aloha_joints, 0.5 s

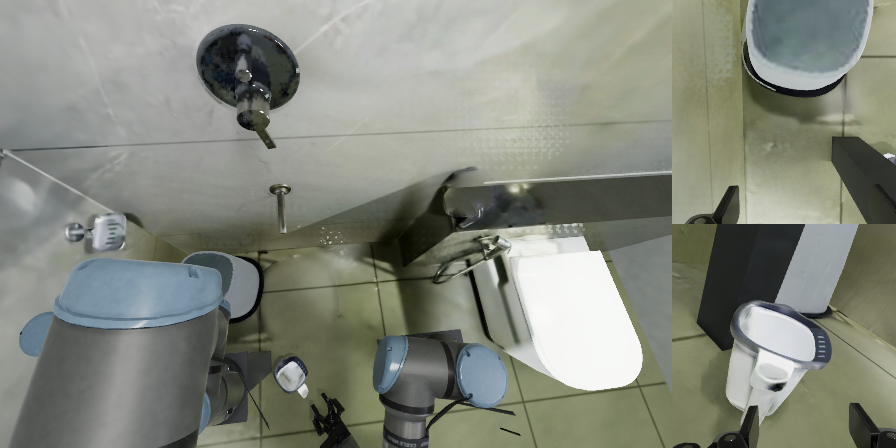R joints 79 -191 -89 -52 49 136, -156 46 134, 78 51 -36, 62 -68 39, 64. L joints -6 -75 -161 -34 90 83, 155 494 599, 0 0 -100, 1 -100 0, 87. Camera 121 26 1457, 34 -9 -94, -9 -99 6
[-0.111, -1.307, -2.807, -0.597, 1.573, 1.446, 0.99, 1.377, -3.328, -1.557, -0.907, 0.862, 2.365, 0.73]

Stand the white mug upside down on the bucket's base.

[-0.111, -1.307, -2.807, -0.597, 1.573, 1.446, 1.00, 1.380, -3.355, -1.479, -1.021, 0.825, 2.628, 0.73]
